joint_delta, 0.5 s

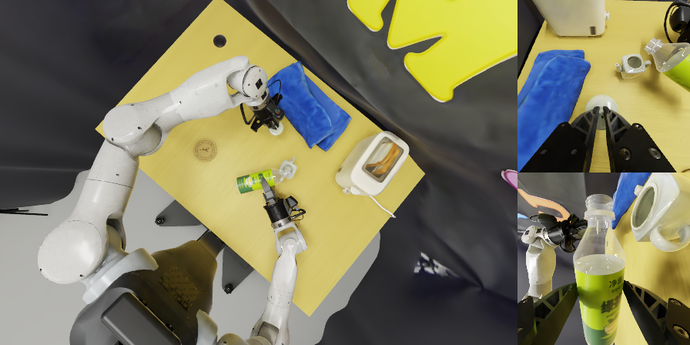R joints -95 -58 66 -103 105 36 6, 369 13 111, 44 89 -10, 2 -12 -99, 63. L joints 12 -59 -10 -55 -20 21 -72, 552 109 134, 3 -47 -88, -100 -6 0, 7. Camera 351 11 905, 4 4 -100, 66 -75 0

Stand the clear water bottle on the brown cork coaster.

R505476498506543497455489 L501500502502500499502493
